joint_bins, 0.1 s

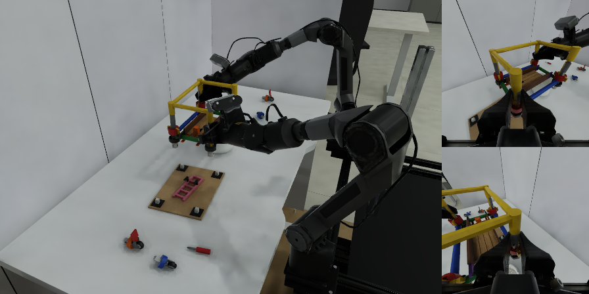R joints 20 104 -70 -85 -37 67, 424 -28 197, 49 80 -35, 85 -52 0, 14. L joints -23 64 -29 33 -15 -28, 308 146 198, 80 -49 -33, -53 -85 -1, 15. Camera -31 842 643, 34 -77 -55, -91 -41 0

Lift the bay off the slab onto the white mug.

120 124 134 127 123 126 0 119 135 123 101 126 153 0
